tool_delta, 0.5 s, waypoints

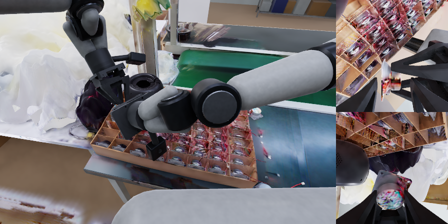R -110 303 294, -55 56 62, -75 0 -66, 33. L -120 290 309, 37 83 -42, 55 -56 -62, 41. Base. Camera 459, -1 72 70, 100 1 0

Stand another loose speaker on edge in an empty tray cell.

R500500500500500500489 L499499500501500500470 B500500500
